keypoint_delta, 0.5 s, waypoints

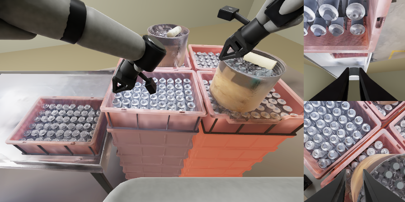R 239 250 455, -34 86 38, 68 -5 73, 23. L -126 348 400, -57 82 4, -10 -2 -100, 14. Base. Camera 1432, 0 71 70, 100 0 0

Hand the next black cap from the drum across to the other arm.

R556505504510502515532506503 L472530516524510476509509463 B500500500
